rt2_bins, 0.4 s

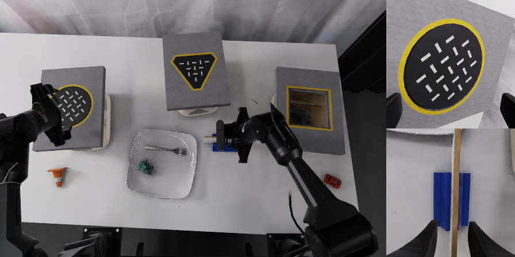R 340 -116 116, 9 19 -98, 100 1 10, 32. L 375 394 228, 52 14 -84, 81 24 54, 99. Camera 148 3 859, 29 2 -96, 4 -100 -1

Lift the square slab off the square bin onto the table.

0 126 126 143 129 102 128 173 128 128 128 128 128 128 1
